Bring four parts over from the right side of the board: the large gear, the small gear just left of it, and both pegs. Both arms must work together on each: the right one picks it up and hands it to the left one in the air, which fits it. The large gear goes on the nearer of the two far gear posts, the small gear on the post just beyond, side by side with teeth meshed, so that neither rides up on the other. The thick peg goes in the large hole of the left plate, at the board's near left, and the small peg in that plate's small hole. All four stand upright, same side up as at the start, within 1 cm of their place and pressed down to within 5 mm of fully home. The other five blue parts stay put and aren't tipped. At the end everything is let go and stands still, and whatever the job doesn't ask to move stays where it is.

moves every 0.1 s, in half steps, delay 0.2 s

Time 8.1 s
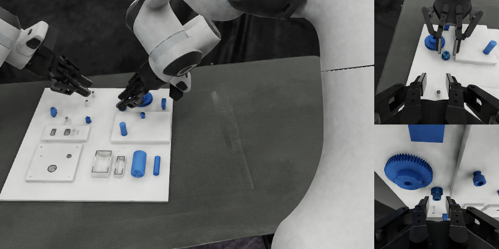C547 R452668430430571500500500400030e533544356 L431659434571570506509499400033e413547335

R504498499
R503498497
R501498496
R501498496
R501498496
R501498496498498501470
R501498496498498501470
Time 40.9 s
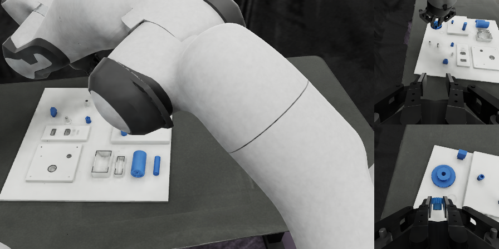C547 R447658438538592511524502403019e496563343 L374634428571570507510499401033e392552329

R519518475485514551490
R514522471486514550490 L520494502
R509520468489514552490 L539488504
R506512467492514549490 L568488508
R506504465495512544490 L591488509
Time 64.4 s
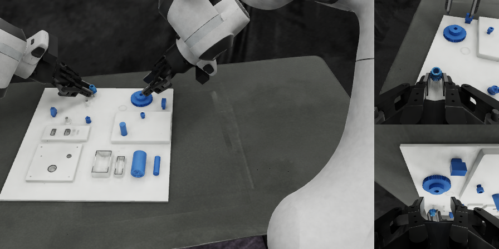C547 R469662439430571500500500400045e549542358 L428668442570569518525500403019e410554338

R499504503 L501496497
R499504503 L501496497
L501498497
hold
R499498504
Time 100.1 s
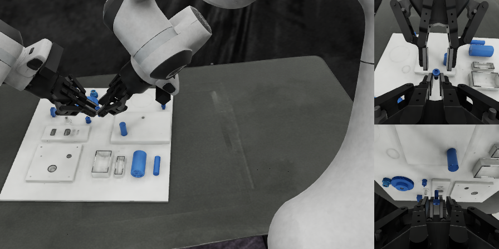C547 R445653408429571496506500400031e541531347 L440655408571571504506499400011e415529320

L506502500
L504500501
R501502504
hold
hold
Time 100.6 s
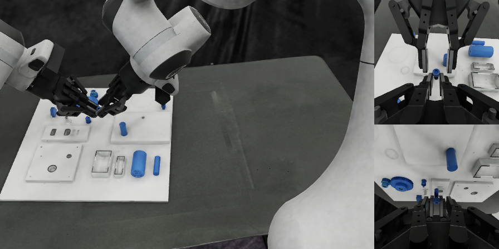C547 R445653408430571496505500400031e541531347 L441656408571571503506499400011e415530320

R523488499 L482502489
R547476496 L464502478
R569482485 L446504454499500503490
R588490472500502500500 L434506431495500506490
R585500465 L442504422495500506490
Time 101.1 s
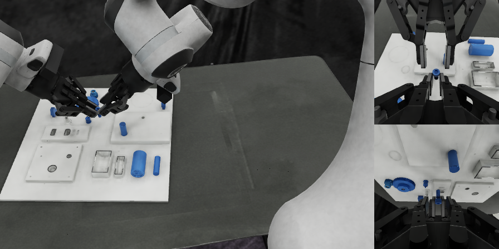C547 R449652409430571497504500400031e542529345 L437657407570571504505500400011e414529320

R572512461 L447502410494500506490
R551516463501502504500 L456496407494500506490
R534516468 L464490411495500506490
R521514474502502506500 L470492419496500508490
R514510479504504505500 L473494429496500508490
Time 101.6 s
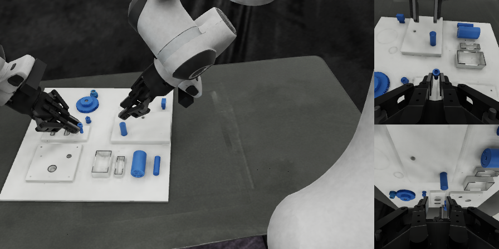C547 R460655406431572497503498400031e545527343 L429661397568574501505497400011e413529318

R510510484504504505500 L478498438496498508490
R508506487505502503500 L483494453498498507490
R507506489 L487498460498498507490
R506504492 L487498464499498509490
R504502492 L487498466499498509490
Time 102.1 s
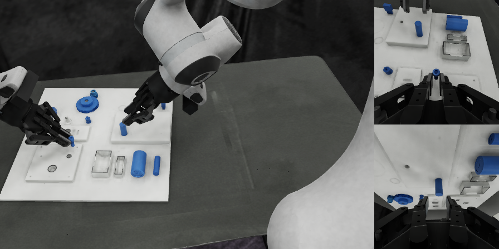C547 R461656404430572497501498400031e546526343 L426664390566575498504494400011e412527316

R504502492 L490496468499498509490
R506502492 L490498469496498508490
R506502492 L493500471497498509490
R505502496 L494500475496498508490
L495500477496496508490
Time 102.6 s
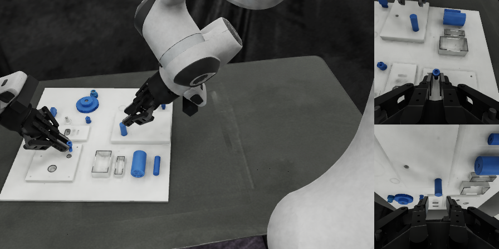C547 R461656403430571499501499400031e546526342 L425666388564577497504493400011e412527316

L498498480497496505490
L498496480497496505490
L498494482497496505490
L498494482497496505490
L498494482497496505490
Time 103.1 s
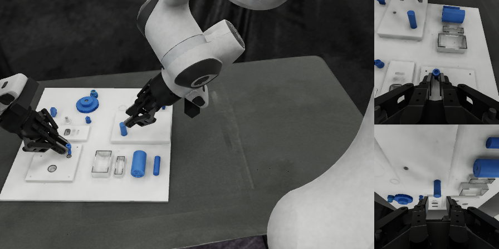C547 R462657403430571499501500400031e547526342 L424667387563578497504493400011e413527316

L499492484
L500492485
L500492487
L498492494
L498494501
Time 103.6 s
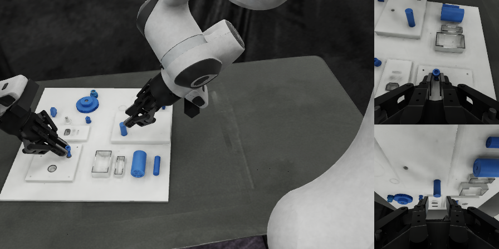C547 R462657403430571499501500400031e547526342 L424667385562579497506492400011e413526315

L499496503
hold
hold
hold
hold
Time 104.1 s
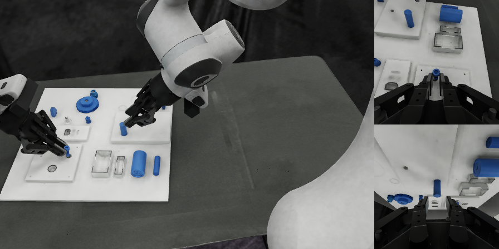C547 R462656403430571500501500400031e547527343 L424665385561579498506492400011e414525314

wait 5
R491512499 L499506503
R487522498 L499508504
R483528499 L497510505
R482530502 L497510505
R482530503 L499512504
R485528505 L499512504
R489524506 L500514506
R489522506 L500514506
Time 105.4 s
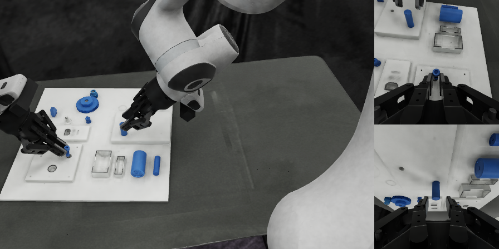C547 R459660402430571499501500400031e546529345 L424665385561579498506492400011e414525314

R494516506 L500516506
R495512506 L502516508
R497508505 L502516508
R497506505 L502516508
R497506505 L500518506
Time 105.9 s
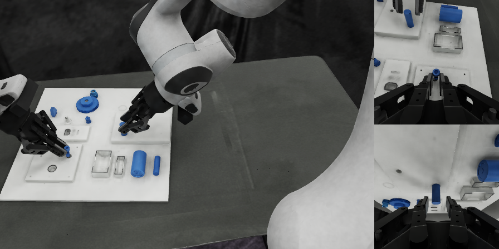C547 R458662402430571499501500400031e546531347 L424666385561579497506492400011e414525314

R497506505 L498520507
R499506503 L498518507
R499506503 L499514509
L497512509
L497512509
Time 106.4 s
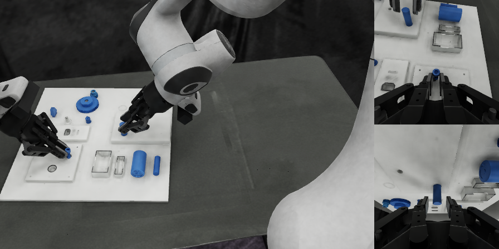C547 R458662403430571499501500400031e546531348 L424667384561579497506491401011e414525315

L497512509
L497512509
L499512509
L499512509
L500512506
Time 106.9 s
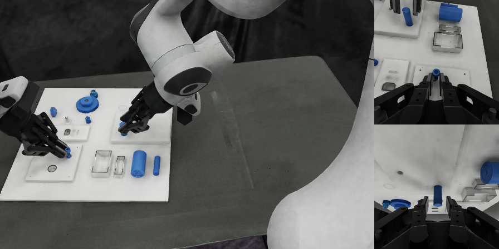C547 R458663403430571499501500400031e546532348 L424667385561579497506492401011e414526315

L501510502
L500506500
hold
hold
hold
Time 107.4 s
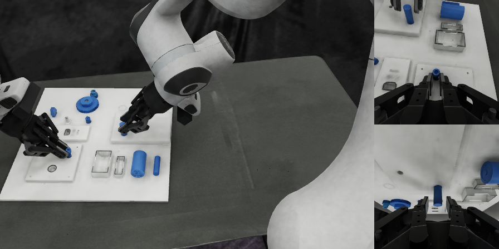C547 R458663403430571499501500400031e546532348 L424668385561579497506491401011e413527316

R501498497500500500468 L500498500502500499519
R501498497500500500468 L500498500502500499519
R501498497500500500470 L500498500502500499519
R501498497500500500484 L500498500500500500510
R501498497500500500485 L501492502
R501498497500500500485 L501490502
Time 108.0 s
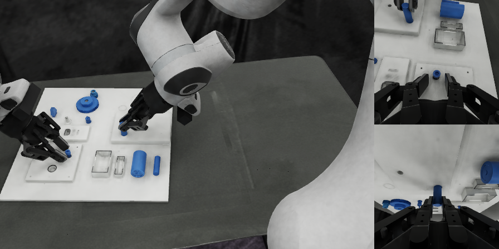C547 R458663403430571499501500400015e546532348 L424669385561579497505492400030e413527317

L501490502
L501490502
L501490502
L501492502
L502492499
L501492497
L503494497
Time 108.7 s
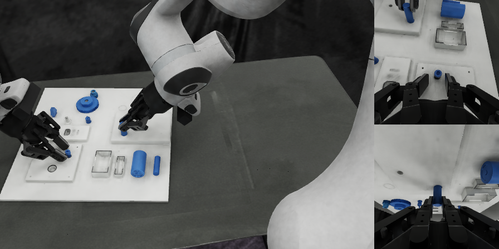C547 R458663403430571499501500400015e546532348 L424669386561579497505492400030e413527316

L497468497
L492442496
R501490497 L491426499
R501482497 L489418497501500497500
R502470499 L499422511503500495500
R502462499 L510432524504502492500
R502450499 L526454530504502492500
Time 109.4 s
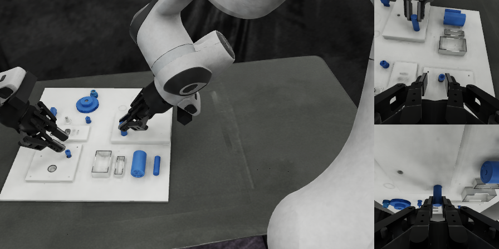C547 R458662403430571500501501400015e545530347 L424659389562578499506494400030e414524314

R502442499 L540472534503502491500
R484436490 L546484525503500489500
R470434478494498502490 L548492520504498486500
R451448465494496500490 L540498513504498486500
R445466459493496498490 L530502507505500488500
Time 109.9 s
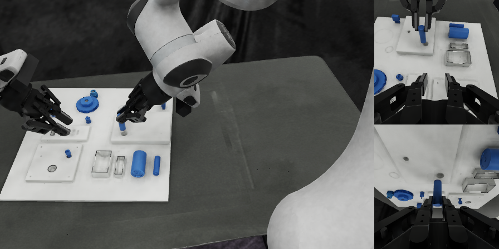C547 R456654404429570501501503400015e544527343 L429654394565576501505497400030e415523312

R448482462495496497490 L522504504505500490500
R459492469495496497490 L515504502505502490500
R469498480 L515504502505502490500
R474498491 L513502500505502490500
R478498496 L513502500506500492500
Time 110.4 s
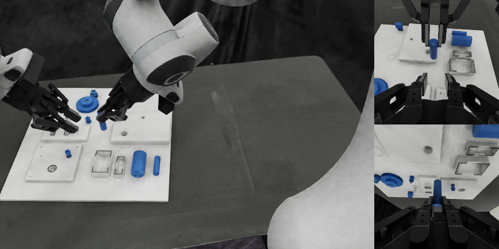C547 R446649397429570498505502400015e541524339 L432654396568573502505498400030e415524313

R477498499495500497490 L513502500504500492500
R477498501 L510502499504500492500
R476498503 L510502499504502492500
R475500506 L511502496504502492500
R477502507 L511502496502502493500
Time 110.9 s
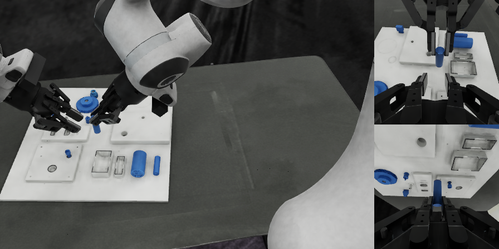C547 R443649395429570497506501400015e540524339 L433654396569572503506499400030e415524313

R482504508 L510502497503500495500
R487504511 L508502498503500495500
R489506512 L508502498
R491506511 L506502498
R491506511 L506502498
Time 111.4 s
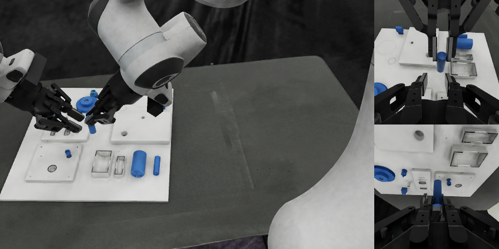C547 R442648394429570497506501400015e539524338 L434654396569572503505499400030e415524313

R491508511 L505504496
R492508509 L503504495
R494510506 L501502496
R497510503 L501500496
R501506502
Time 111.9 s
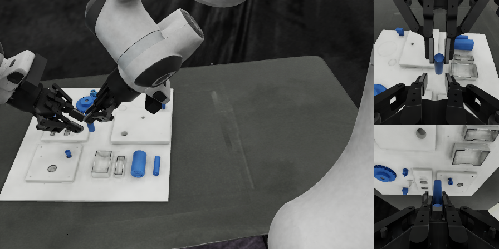C547 R440648395430571496505500400015e539525339 L435655396571571504505500400030e415524314

hold
hold
R500494500
R499494498
R501496497
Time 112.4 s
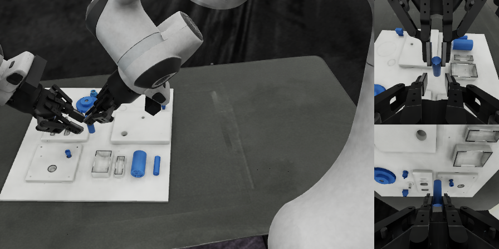C547 R440649396429571496505499400015e539526341 L435655396571570504505500400030e415524314

R501496497
R503496497
R503496497
R503496497
R503496497 L506498498
R503496497 L510498499
R503496497 L515498500
R503496497 L516496499
R503498497 L517498501
R503498497 L513498500
R503498497 L511498501
R503500495 L506498500
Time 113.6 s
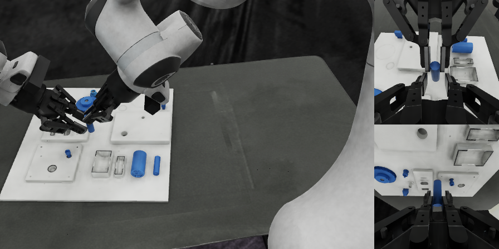C547 R440649396429571496505499400015e539526340 L438654396572569503505500400030e415524314

R503500495 L504498501
R503500497
R501500497
hold
hold
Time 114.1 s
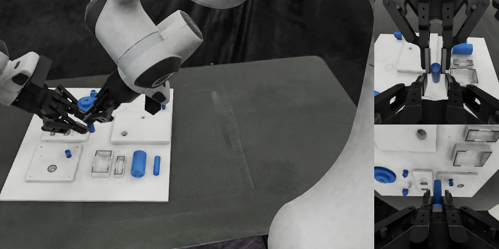C547 R440649396430571496505500400015e539526340 L438654396572569503505500400030e415524314

hold
hold
hold
hold
hold
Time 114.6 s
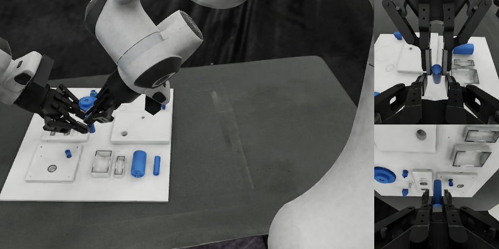C547 R441649395430571496505500400015e539526340 L439654396571570504505501400030e416524313

hold
hold
hold
hold
hold
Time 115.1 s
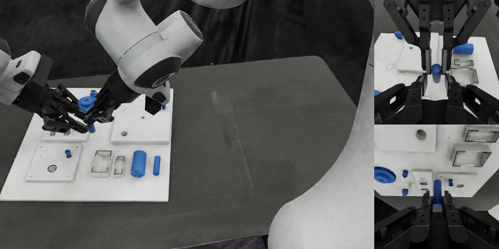C547 R441649395430571496505500400015e539526340 L438654396571571504505500400030e416523313

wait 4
L500502500500502500470
L500502500500502500470
L500502500500502500470
L500502500500502500485
L500502500500502500485
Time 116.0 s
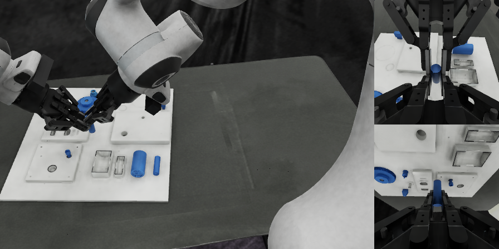C547 R441649396430571496505499400015e539526340 L438654396571571504505500400015e416523313

L500502500500502500485
R498500501501500502525
R498500501501500502525
R498500501500500500525
R499500503502500499516
hold
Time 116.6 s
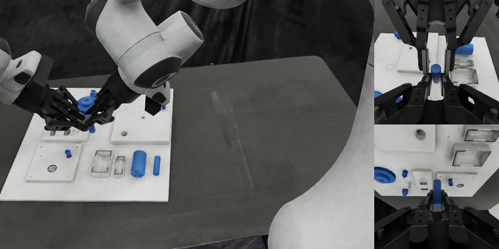C547 R440649395429571496505499400035e539526340 L439654396571571504505500400015e416523313

hold
hold
hold
hold
hold
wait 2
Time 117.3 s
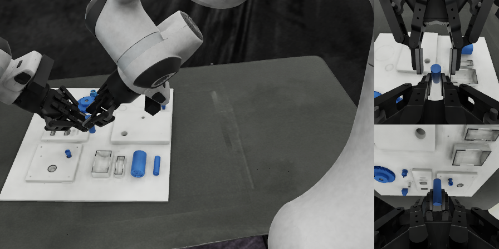C547 R440649395429571496505500400040e539526340 L439654395571571503505500400015e416523313

hold
hold
R517486501 L479502494
R536472501 L460502485499502498490
R552464500 L439504467497506499490
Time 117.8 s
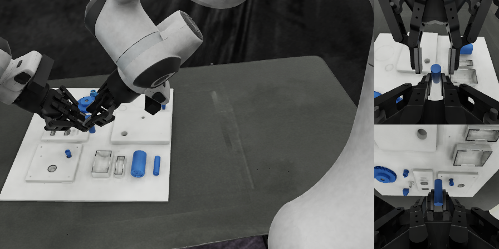C547 R440649396430571497505500400040e539525339 L438654395571571503504500400015e416523313

R565460494 L426506452496510499490
R563466487 L433506454497510499490
R557476482 L438512448497512497490
R548484479 L446516448497512497490
R540490479497496499500 L455518451495512497490
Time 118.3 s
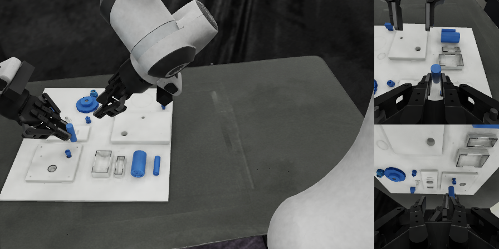C547 R449643399429570499503501400040e542521335 L426655387570571497498498400015e413524312

R534496481496496499500 L464524459496512499490
R530498482496496499500 L473524467496512499490
R527498485 L480522477497510499490
R522500485 L488516487497508499490
R519500486 L491516492497508499490
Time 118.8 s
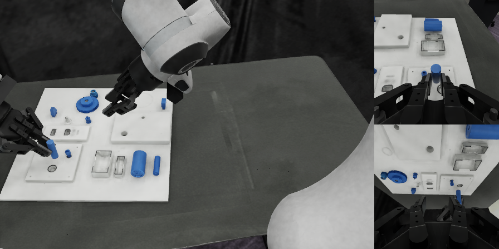C547 R453641398429570498503501400040e543519331 L418660378570571488490494401015e409525313

R514500485 L492514494497510499490
R514500485 L492516496497510499490
R512498486 L495512497499508498490
R512498486 L496514499497508499490
R513498488 L497516499497508499490
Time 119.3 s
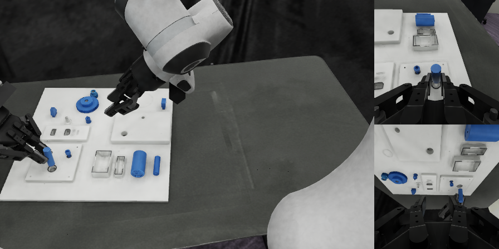C547 R454641398429570498503500400040e543519330 L417662376569571483485491402015e408527315

R510500491 L498514501497506499490
R505500494 L499514504
L501508504
L501504504
R496502501 L503500503
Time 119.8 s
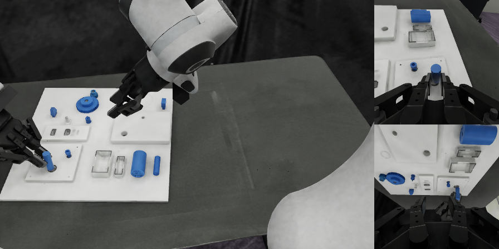C547 R456641396429571496505500400040e543518329 L416665376568570480481490402015e407529317

R496502501 L503498503
R496502501 L503498503
R496502501 L503498503
R496502501
R496502501
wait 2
R499502503
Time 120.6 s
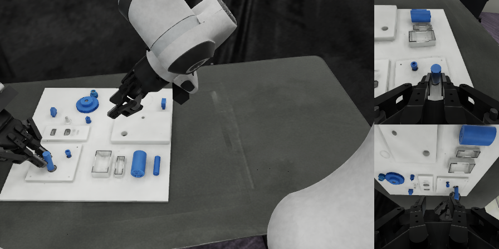C547 R455641396429571496505500400040e543518328 L416665376568570479481490402015e407530317

R499502504
R499502504
R499502503
hold
hold
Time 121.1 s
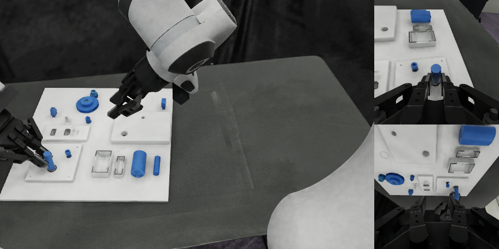C547 R456641396429571496505500400040e543518328 L416665376568570479480490402015e407530317

L499504503
L497506503503500501490
L497508503
L497510503
L497510505
L498510507
L496510508
L497508509
L498508507
L498508507
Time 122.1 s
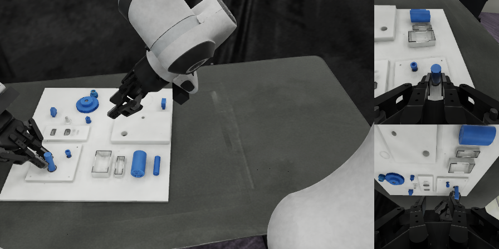C547 R455641396429571496505500400040e543518329 L416666376568570479480490402015e407530318

L497508505
L497508503
L499506503
hold
hold
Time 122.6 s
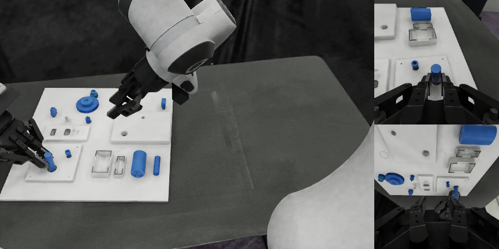C547 R455641396429571496505499400040e543518329 L416666377568571479480491402015e407531318

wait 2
L500504500
L500508500
L500508500
L500510500
L500508500
L500504500
hold
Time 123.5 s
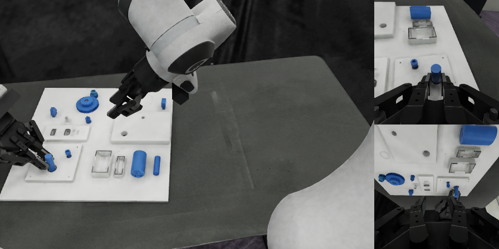C547 R455641396429571496505499400040e543518329 L416668377568571479480491402015e407531319

hold
L500502500501498502521
L500502500501498502521
L500502500501498502521
L502500499500498500513
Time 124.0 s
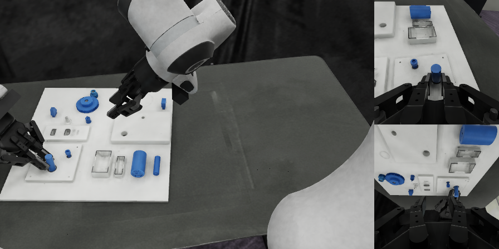C547 R455641396429571496505499400040e543518329 L416668377567572480480491402029e406531319

L505498496
L505496496
L505496496
L505496496
L505496496
L505496496
L505496496
L505496496
L505496494
L491476499
L478456503
L469432508
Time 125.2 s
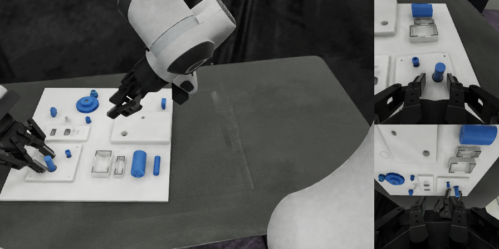C547 R455641396429571496505499400040e543518329 L416668377568571481481491402036e407530318

L457410511
L456410512
L458418507
L465444501496502508500
L472468496496504508500
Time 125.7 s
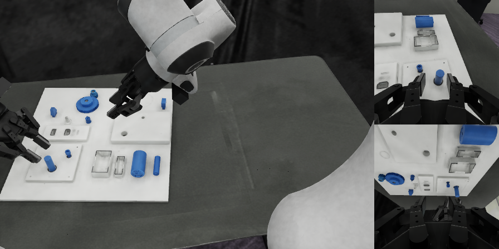C547 R455641396429571496505500400040e543518329 L414657379570569482482493402036e407528315

L475484495494504506500
L477492495494502506500
L476494497494502506500
L476494497494502506500
L479492500495502506500
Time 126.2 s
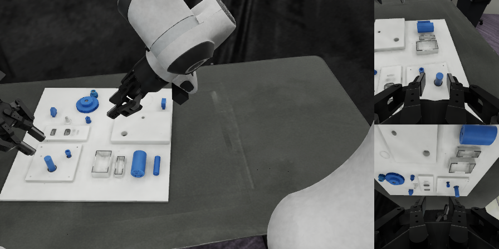C547 R455641396429571496505500400040e543518329 L413654378569570482481493402036e408526313

L484492503
L490496503
hold
hold
L504502499
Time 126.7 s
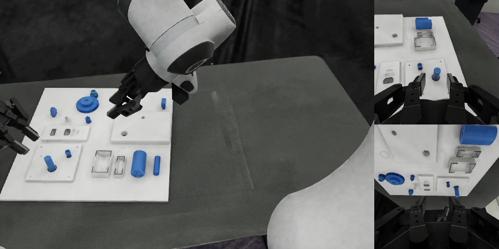C547 R455641396429571496505500400040e543518329 L410653379567571480481491402036e408526312

L504502499
hold
hold
hold
hold
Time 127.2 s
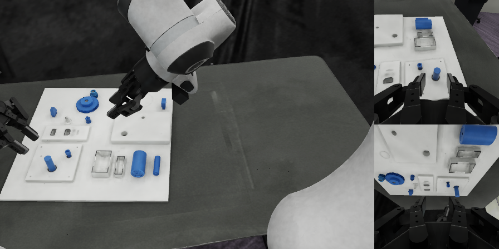C547 R455641396429571496505500400040e543518329 L410653378567571480481490402036e408526312

hold
hold
hold
hold
hold
